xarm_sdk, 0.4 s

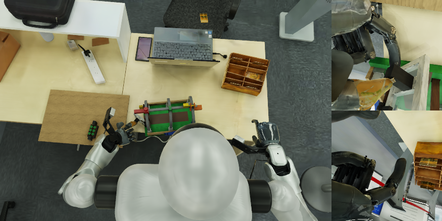R 289 -341 189, 42 5 -91, 90 11 42, 57, tips 24 99 131, 18 162 138, 2 107 74, -19 110 78, -39 109 74. L 350 213 57, 52 -86 2, 0 2 100, 15, tips 56 -116 111, 56 -139 127, 28 -105 67, 7 -114 72, -12 -119 68. Camera -21 46 1323, 33 1 -94, 3 -100 0
right.set_servo_cartesian([288.8, -341.2, 188.7, 155.1, 0.0, 96.8])
right.set_gripper_position(530)
right.move_thumb(24.3, 98.9, 130.9)
right.move_index(18.4, 161.7, 137.6)
right.move_middle(2.0, 107.2, 74.1)
right.move_ring(-19.5, 110.1, 77.6)
right.move_little(-39.5, 108.7, 74.3)
left.set_servo_cartesian([349.8, 213.0, 56.7, 89.1, 0.4, 31.1])
left.set_gripper_position(134)
left.move_thumb(55.5, -116.5, 111.1)
left.move_index(55.8, -138.8, 127.4)
left.move_middle(28.3, -104.9, 67.4)
left.move_ring(7.2, -114.0, 71.8)
left.move_little(-12.5, -119.2, 67.9)

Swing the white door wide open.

right.set_gripper_position(553)
right.move_thumb(24.3, 99.1, 130.8)
right.move_index(18.4, 161.1, 137.6)
left.set_servo_cartesian([340.0, 213.3, 56.6, 89.1, 0.8, 35.1])
left.set_gripper_position(0)
left.move_thumb(55.5, -116.3, 111.2)
